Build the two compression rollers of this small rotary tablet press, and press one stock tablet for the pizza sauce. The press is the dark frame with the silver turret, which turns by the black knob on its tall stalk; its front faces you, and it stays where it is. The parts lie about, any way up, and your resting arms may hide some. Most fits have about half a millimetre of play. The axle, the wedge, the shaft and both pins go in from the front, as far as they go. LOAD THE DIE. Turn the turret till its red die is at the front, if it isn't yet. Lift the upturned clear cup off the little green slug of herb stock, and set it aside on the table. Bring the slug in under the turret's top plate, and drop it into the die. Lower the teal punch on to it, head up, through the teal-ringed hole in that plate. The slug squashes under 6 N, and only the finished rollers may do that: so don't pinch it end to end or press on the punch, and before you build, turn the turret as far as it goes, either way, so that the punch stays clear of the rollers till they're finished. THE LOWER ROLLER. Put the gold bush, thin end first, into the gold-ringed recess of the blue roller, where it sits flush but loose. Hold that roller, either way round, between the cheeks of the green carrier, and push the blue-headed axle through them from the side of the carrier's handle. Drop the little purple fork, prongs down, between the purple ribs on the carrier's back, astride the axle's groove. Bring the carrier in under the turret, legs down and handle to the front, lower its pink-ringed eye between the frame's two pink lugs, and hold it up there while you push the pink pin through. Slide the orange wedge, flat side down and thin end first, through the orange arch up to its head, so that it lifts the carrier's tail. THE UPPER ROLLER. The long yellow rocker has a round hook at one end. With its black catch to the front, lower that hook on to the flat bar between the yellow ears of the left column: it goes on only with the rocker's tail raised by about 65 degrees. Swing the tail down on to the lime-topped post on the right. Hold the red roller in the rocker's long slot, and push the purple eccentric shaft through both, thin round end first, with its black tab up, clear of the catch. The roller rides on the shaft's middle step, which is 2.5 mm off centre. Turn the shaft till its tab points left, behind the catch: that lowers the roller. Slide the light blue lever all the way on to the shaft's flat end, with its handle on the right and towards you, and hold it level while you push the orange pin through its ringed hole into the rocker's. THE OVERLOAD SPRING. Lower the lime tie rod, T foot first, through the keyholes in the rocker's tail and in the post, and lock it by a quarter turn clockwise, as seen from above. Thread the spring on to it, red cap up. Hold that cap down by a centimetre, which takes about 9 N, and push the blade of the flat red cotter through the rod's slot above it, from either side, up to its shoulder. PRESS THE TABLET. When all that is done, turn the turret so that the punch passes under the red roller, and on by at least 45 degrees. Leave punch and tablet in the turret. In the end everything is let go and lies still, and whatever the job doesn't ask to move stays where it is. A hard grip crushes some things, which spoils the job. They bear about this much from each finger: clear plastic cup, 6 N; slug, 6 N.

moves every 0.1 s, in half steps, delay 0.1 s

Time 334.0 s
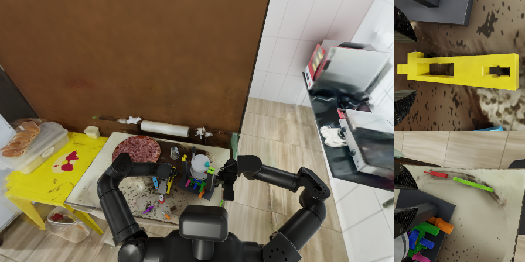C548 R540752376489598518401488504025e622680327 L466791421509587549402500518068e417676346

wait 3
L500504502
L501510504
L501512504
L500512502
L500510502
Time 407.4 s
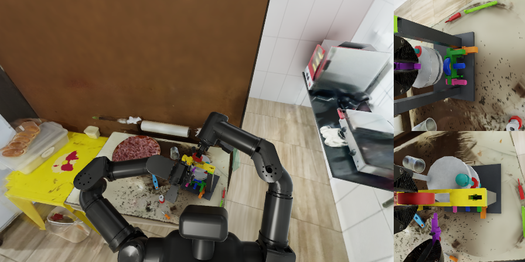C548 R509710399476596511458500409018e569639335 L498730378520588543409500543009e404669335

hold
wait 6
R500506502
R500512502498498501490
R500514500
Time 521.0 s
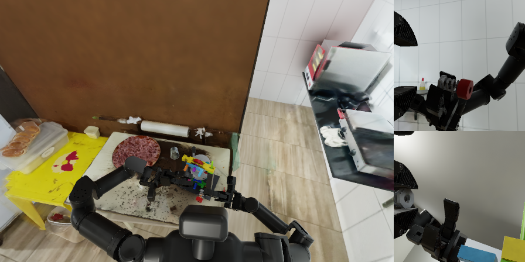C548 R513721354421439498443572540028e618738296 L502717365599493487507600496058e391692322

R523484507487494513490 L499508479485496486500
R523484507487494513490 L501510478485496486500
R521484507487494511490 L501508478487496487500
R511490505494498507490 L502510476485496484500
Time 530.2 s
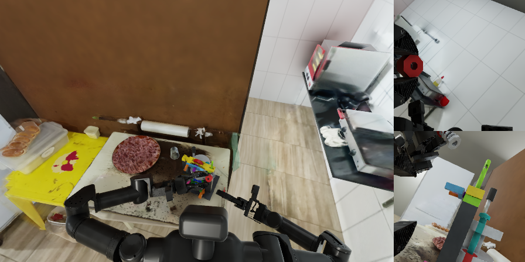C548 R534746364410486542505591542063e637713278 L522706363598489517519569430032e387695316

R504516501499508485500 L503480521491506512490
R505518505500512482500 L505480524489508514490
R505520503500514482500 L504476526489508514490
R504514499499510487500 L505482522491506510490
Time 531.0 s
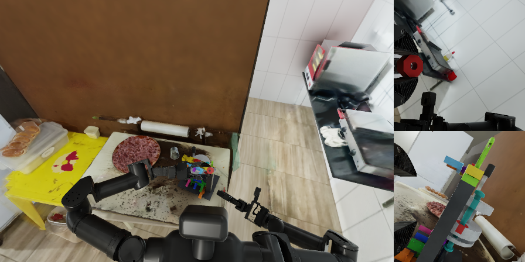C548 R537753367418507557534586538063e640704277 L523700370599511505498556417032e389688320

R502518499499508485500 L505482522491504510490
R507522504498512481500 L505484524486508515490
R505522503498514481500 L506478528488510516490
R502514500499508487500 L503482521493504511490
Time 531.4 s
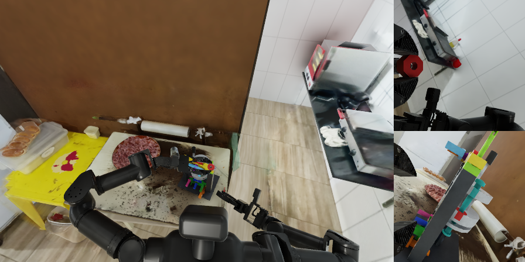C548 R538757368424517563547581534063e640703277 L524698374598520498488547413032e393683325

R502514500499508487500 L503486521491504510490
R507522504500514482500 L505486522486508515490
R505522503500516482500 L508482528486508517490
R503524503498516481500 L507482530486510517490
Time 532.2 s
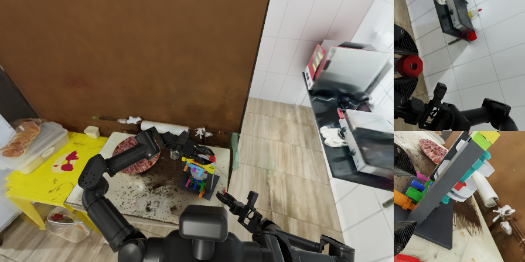C548 R542766371447537576574563521064e639709275 L526695383589540479468523408032e406673338

R503518505500514484500 L506500528484506517490
R503518507500514482500 L506500528486506517490
R503524505499514479500 L505504530483508519490
R503518507500514482500 L510502529484508517490
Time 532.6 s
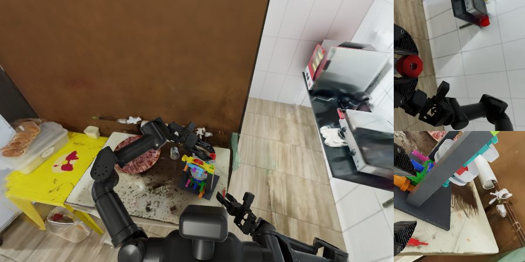C548 R545771373462545581585551512064e635717273 L527696388582548468460507408032e416669344

R503520507500514482500 L506500520492504508490
R504524507499516479500 L502498509
R504522507498514481500
R503518507500512484500
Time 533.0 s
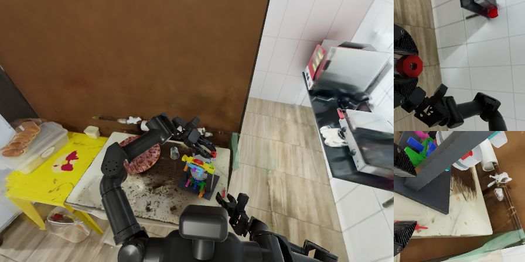C548 R546776374479550584593537502064e630727273 L528696391578550463458500409032e424668348

R503518507500512484500e466544496
R501518504500512484500e466544496
R503514505501510488500
R501514504498508489500
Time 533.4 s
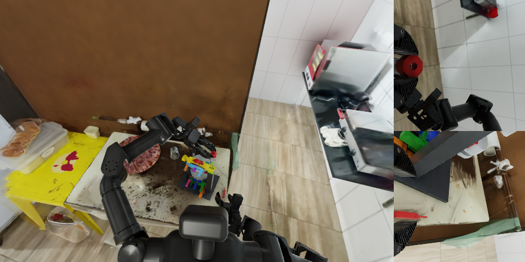C548 R548779376493551586597525493064e624735273 L528696391578550463458500409032e424668348

R503514503499508487500
R501510504500508490500
R500512502500506492500
R500510502500506492500
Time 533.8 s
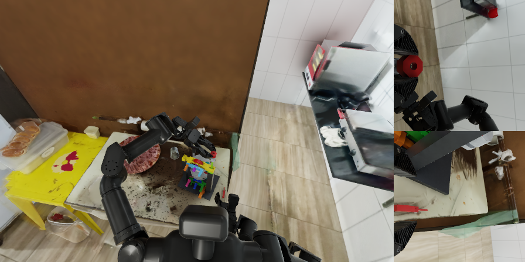C548 R549782376502552586598517487064e619740274 L528696391578550463458500409032e424667348

R501510502500506492500
R500508502499504494500
R500508502499504494500
R500506502499504494500
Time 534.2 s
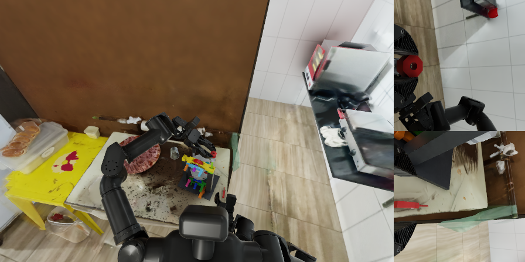C548 R550784377508552585598512483064e616743275 L528696391578550463458500409032e424667348

R498506501499504496500
R500506502501504496500
R500506500501502494500e481514492
R500506500499502494500e482514490
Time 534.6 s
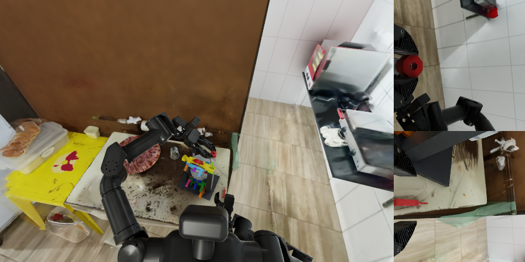C548 R550785377513551585598508481064e614745276 L528696391578550463458500409032e424667348

R500506500499504496500
R502506500499504496500
R502506500499504496500
R500504502499504496500
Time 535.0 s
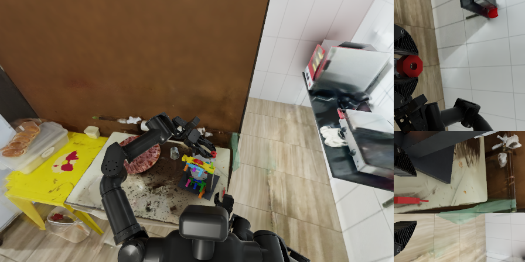C548 R551786378517551585598504478064e611747275 L528696391578550463458500409032e424667348

R500506502499504496500
R500506502501502496500e478514487
R500506500501502496500e475514482
R500506498
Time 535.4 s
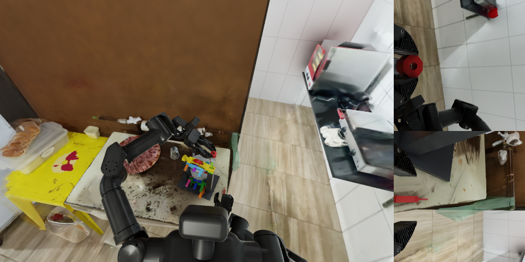C548 R551787378520550584597501476064e608749274 L528696391578550463458500409032e424667348

hold
hold
hold
R504514511494500501475
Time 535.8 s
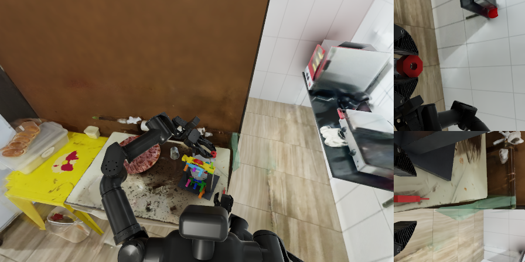C548 R551787378521550584597501476064e607750273 L528696391578550463458500409032e424667348

R505524522489500502475
R507516524491502502480
R506514520496500501493
R503516515e485508494
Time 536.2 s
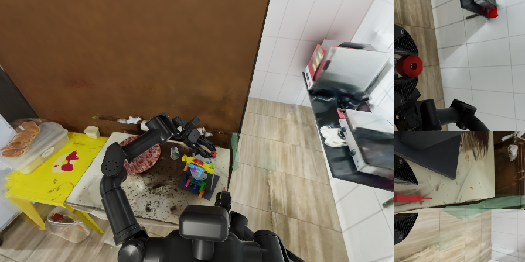C548 R552791381520555581597500475040e605751275 L528696391578550463458500409032e424667348

R504516511e484510490
R503512505498502501500
R503512505
R501512506
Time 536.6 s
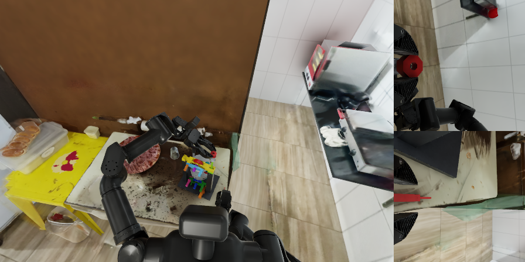C548 R553794383520556580597500475039e603752275 L528696391578550463458500409032e424667348

R500512508
R500510510
R500506508
R499502504501500502461
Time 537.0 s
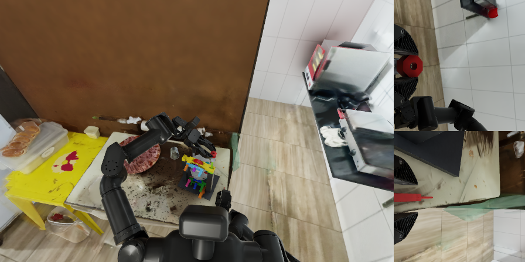C548 R553796385521556580597500475039e603752275 L528696391578550463458500409032e424667348

R498500501501500502461
R498500500500500500472
R498500500500500500490
R498500500500500500490
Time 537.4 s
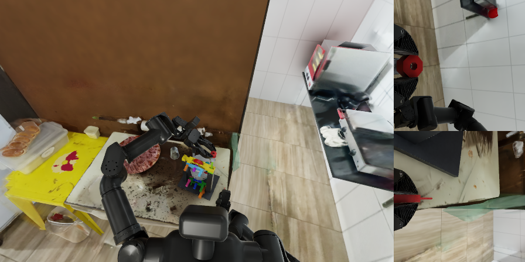C548 R553796385520556580597501475012e603752275 L528696391578550463458500409032e424667348

R498500500500500500490
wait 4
R500490500
R500482500
R500478502
R503480503
R503482503
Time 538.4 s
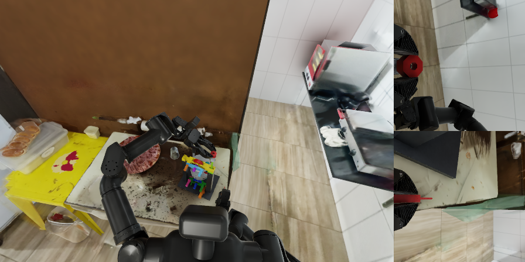C548 R552794385520556580597501475012e603752276 L528696391578550463458500409032e424667348

R503484503
R504486501
R504488501e494504490
R502488500e492504490
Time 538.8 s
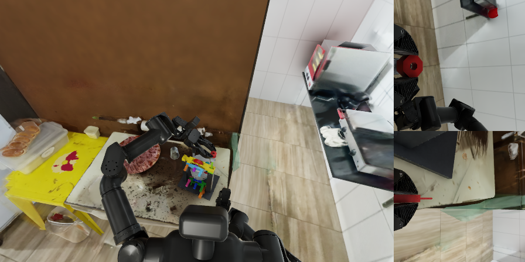C548 R553791385520556580597500475012e603752276 L528696391578550463458500409032e424667348

R500490500
R502490500
R502490500
R502490500
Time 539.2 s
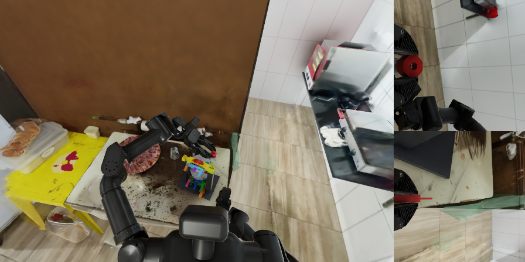C548 R553789385520556580597500475012e602753275 L528696391578550463458500409032e424667348

R502492500
R502492500e492504492
R501492502e490506490
R500494500
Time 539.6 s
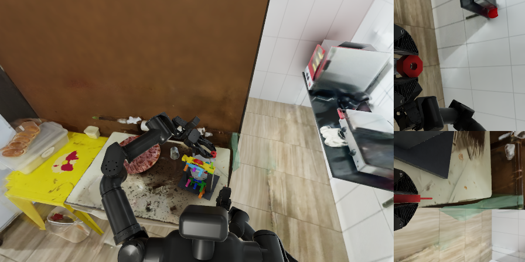C548 R553788385520556580597500475012e602753275 L528696391578550463458500409032e424667348

R502494500
R502494500
R502492500
R500492500
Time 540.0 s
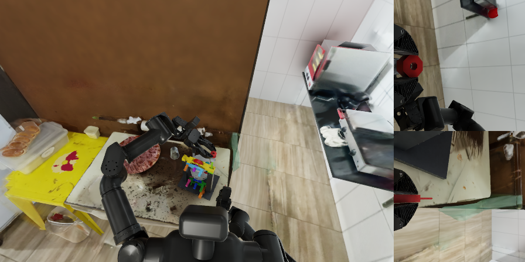C548 R553787385520556580597500475012e601753274 L528696391578550463458500409032e424667348

R502492500e490504491
R502492500e488506489
R502496500
hold
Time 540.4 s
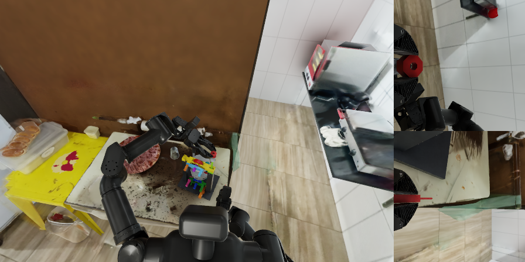C548 R553785385520556580597500475012e600754273 L528696391578550463458500409032e424667348

hold
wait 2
R496458499502484500490
R495416497504468499490
R501390502511464498490
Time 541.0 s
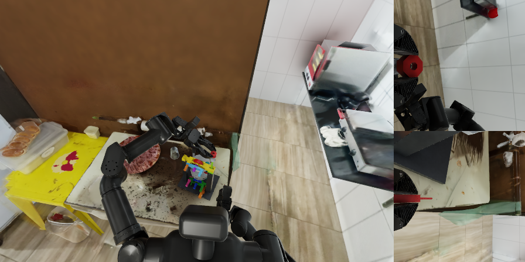C548 R551781384513557581599501483012e604751274 L528696391578550463458500409032e424667348

R501392502511464498490
R501402502509464498490
R503406503507464497490e568436516
R503414503507464497490e565430513
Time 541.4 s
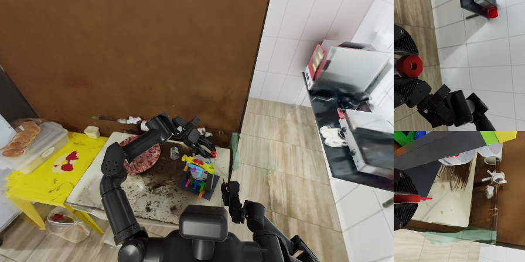C548 R550762383490553584599502511012e620739277 L528696391578550463458500409032e424667348

R505416505507464497490
R505426503505464497490
R507426506505464497490
R505434503502464499490
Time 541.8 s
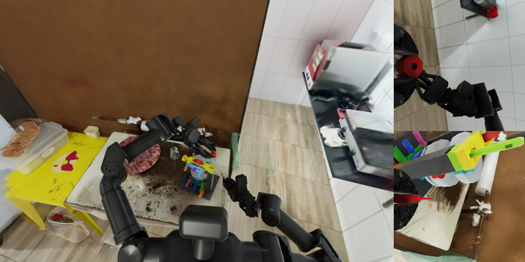C548 R548746383466551579592502538012e632724280 L528696391578550463458500409032e424667348

R507436506503466497490
R505440503503466497490
R505438505502466499490e516454510
R507440506502466499490
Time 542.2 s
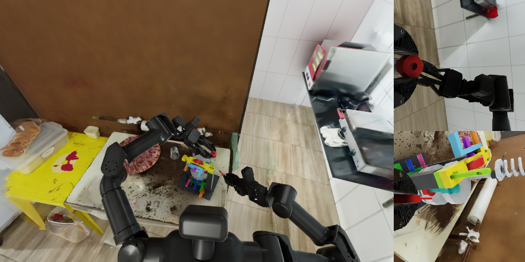C548 R547734382445550567578502563011e638710281 L528696391578550463458500409032e424667348

R504438507504466499490
R503438505502466499490
R501440504502464499490
R503440505502464499490
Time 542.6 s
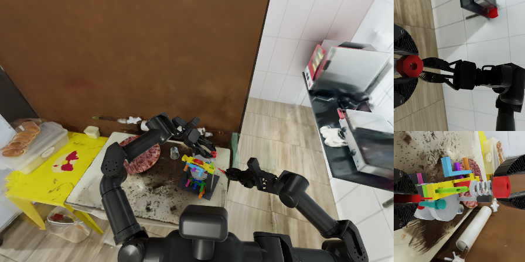C548 R546722381429550550558501581011e640701285 L528696391578550463458500409032e424667348

R503440505502466500490
R501460506502482500490
R498482508
hold
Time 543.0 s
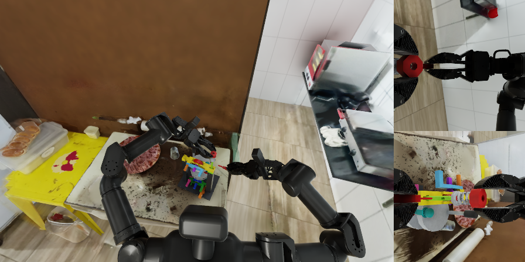C548 R547713382421550537542500591011e640698292 L528696391578550463458500409032e424667348

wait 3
L500502500
L500504500
L500506500
L500508500
L500510498
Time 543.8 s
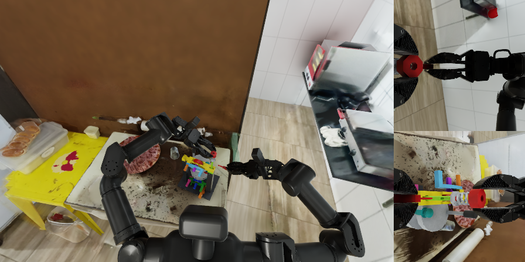C548 R546713382421550537542500591012e640699292 L528696391578550463458500409032e424668348

L500510498
L500510500
L500510500
L500508500
